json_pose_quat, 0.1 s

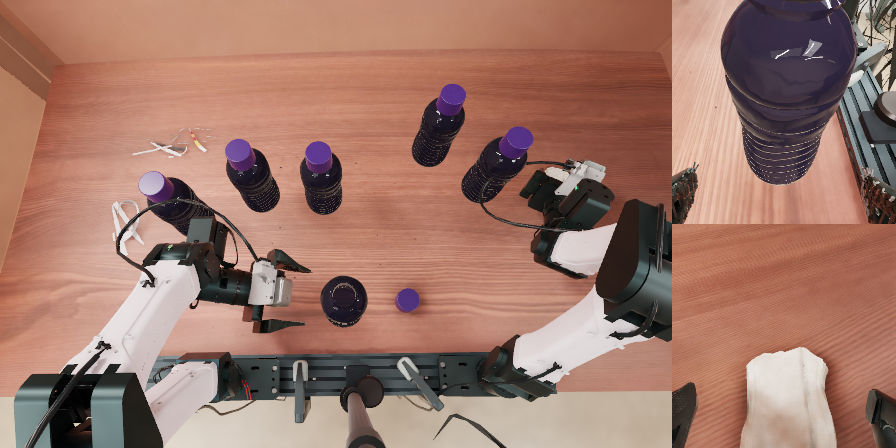R 385 -447 42, 77 -41 -49, -47 -88 0, 91. L 142 102 124, -10 -88 -46, -99 10 2, 91. Camera 58 28 787, 31 1 -95, -2 -100 -2
{"right": {"position": [0.385, -0.447, 0.042], "rotation": [0.123, 0.837, -0.206, 0.491], "gripper": 0.091}, "left": {"position": [0.142, 0.102, 0.124], "rotation": [0.390, 0.578, -0.631, 0.341], "gripper": 0.091}}

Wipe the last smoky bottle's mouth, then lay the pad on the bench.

{"right": {"position": [0.388, -0.448, 0.039], "rotation": [0.126, 0.836, -0.210, 0.491], "gripper": 0.085}, "left": {"position": [0.142, 0.099, 0.121], "rotation": [0.395, 0.573, -0.633, 0.339]}}
